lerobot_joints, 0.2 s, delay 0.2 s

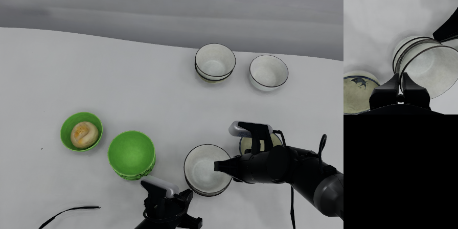R joints 16 109 -54 25 28 -5, 325 -135 109, 15 26 -95, -10 96 24, 4. L joints -62 132 -41 -27 -51 -28, 263 -39 52, 66 -49 -57, 28 86 -42, 0. Camera 163 -7 751, 40 4 -91, 11 -99 0
{"right_j1.pos": 16.0, "right_j2.pos": 108.8, "right_j3.pos": -54.4, "right_j4.pos": 25.4, "right_j5.pos": 27.7, "right_j6.pos": -5.2, "right_grip.pos": 4, "left_j1.pos": -62.4, "left_j2.pos": 132.2, "left_j3.pos": -40.8, "left_j4.pos": -27.0, "left_j5.pos": -51.2, "left_j6.pos": -28.0, "left_grip.pos": 0}

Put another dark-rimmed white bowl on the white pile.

{"right_j1.pos": 15.4, "right_j2.pos": 110.3, "right_j3.pos": -54.1, "right_j4.pos": 26.9, "right_j5.pos": 26.7, "right_j6.pos": -7.3, "right_grip.pos": 0, "left_j1.pos": -62.3, "left_j2.pos": 132.2, "left_j3.pos": -41.0, "left_j4.pos": -26.9, "left_j5.pos": -51.1, "left_j6.pos": -27.9, "left_grip.pos": 0}
